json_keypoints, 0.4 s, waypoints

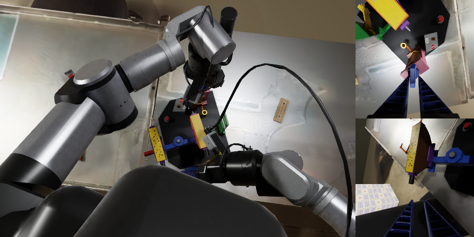R 189 -7 168, -22 77 -60, 58 -39 -72, 22. L 459 35 169, -8 -5 -100, 8 99 -6, 19. Camera 140 -1 973, 23 9 -97, 35 -94 0
{"right": {"points": [215.4, -99.2, 239.7, 176.5, 1.3, 182.9, 200.6, -15.1, 152.9]}, "left": {"points": [469.3, 41.3, 288.0, 461.1, 54.9, 167.5, 457.9, 15.9, 169.7]}}

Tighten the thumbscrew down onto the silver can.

{"right": {"points": [215.4, -99.2, 239.7, 176.6, 1.2, 182.7, 200.6, -15.0, 153.0]}, "left": {"points": [469.5, 41.6, 287.4, 460.4, 45.9, 167.4, 458.7, 26.0, 168.5]}}
